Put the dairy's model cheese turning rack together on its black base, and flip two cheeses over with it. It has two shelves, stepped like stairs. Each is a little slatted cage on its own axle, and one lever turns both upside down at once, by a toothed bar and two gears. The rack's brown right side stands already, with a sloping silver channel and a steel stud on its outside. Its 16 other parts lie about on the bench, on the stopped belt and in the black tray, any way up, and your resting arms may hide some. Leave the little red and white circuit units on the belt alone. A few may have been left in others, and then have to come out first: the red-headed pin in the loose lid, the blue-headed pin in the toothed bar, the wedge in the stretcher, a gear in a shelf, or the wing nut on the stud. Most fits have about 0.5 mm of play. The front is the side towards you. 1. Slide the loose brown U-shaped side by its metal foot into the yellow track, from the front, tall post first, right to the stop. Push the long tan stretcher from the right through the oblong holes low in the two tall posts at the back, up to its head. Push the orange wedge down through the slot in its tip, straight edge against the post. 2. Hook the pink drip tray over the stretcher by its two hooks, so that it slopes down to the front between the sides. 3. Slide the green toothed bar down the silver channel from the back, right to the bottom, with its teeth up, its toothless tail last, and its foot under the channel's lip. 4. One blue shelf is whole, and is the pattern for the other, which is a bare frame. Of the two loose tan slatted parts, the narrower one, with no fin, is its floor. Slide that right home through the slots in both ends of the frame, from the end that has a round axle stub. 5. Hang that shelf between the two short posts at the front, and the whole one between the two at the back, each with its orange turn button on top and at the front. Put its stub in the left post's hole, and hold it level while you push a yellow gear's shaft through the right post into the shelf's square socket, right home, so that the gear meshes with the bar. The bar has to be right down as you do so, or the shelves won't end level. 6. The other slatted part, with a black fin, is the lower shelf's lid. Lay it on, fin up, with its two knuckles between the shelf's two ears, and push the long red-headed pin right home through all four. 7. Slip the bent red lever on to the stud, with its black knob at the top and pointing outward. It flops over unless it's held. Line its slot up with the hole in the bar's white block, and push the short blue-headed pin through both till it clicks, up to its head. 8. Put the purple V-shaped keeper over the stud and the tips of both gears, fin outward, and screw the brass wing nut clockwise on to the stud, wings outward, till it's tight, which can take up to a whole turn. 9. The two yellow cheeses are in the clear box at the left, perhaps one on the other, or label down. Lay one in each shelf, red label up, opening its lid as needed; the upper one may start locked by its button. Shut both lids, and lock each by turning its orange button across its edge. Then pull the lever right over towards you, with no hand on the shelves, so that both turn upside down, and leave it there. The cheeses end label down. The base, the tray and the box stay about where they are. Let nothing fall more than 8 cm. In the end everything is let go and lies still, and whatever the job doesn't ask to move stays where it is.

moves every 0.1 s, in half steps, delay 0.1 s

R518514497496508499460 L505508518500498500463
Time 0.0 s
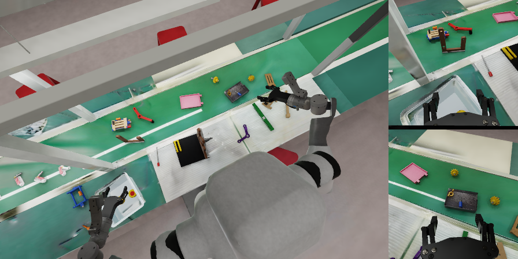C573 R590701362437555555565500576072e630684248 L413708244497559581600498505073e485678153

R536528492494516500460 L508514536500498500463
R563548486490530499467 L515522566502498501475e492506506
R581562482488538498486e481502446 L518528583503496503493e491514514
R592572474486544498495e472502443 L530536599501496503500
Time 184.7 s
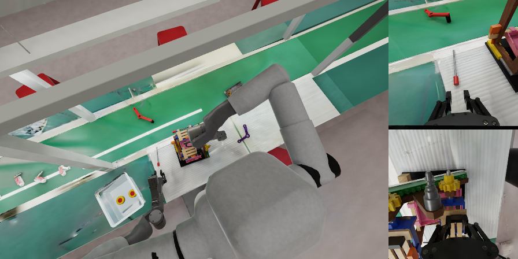C573 R506725287502600491534491406022e565621324 L451746264486554583599500517025e420646183

R501510503
R500510500e482476490
R501512496e476472488
R506510502
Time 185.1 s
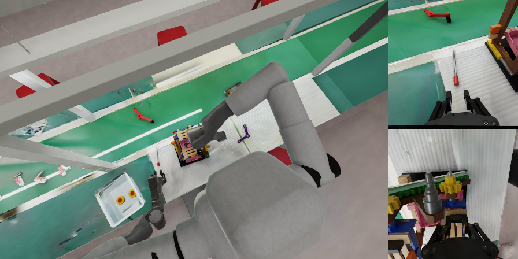C573 R505727287502600493534492406022e562617323 L451746264486554583599500517025e420646183

R500500500
R500500500
hold
hold
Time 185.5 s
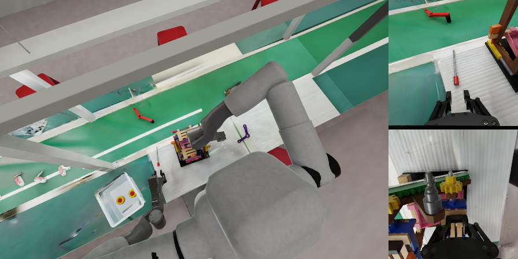C573 R505727287502600493534493406022e561615322 L451746264486554583599500517025e420646183

hold
R506496500497498495490
R511492499493498489490
R506494500494500492490
Re490488493
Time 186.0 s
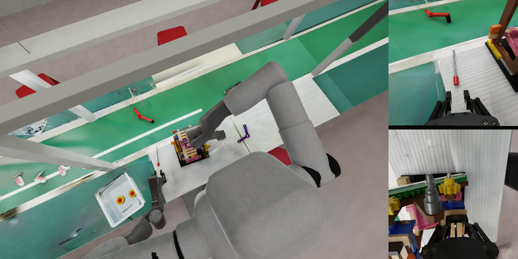C573 R506727287506599490535488407022e560615322 L451746264486554583599500517025e420646183

Re490488493
hold
hold
hold
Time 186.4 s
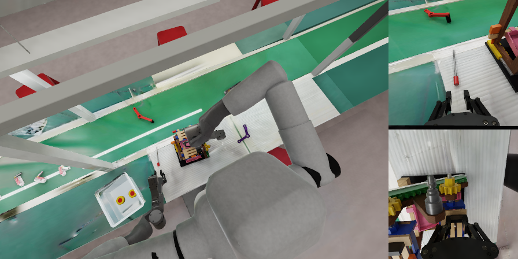C573 R507726288507599490535488407022e559614321 L451746264486554583599500517025e420646183

hold
R498502499
R498506499
R499508497
R499510496e489492494
R501510498e488490492
R501506503
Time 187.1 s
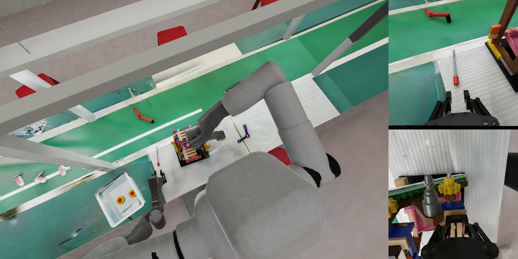C573 R506728287507599489535488407022e558613320 L451746264486554583599500517025e420646183

R500506500
R500508500
R500506500
hold
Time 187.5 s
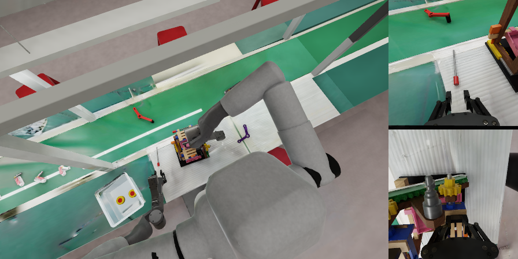C573 R506729287507599490534488407022e557613320 L451746264486554583599500517025e420646183

R500500500
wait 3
R500500500500500500514
R500500500500500500508
R500500500500500500506
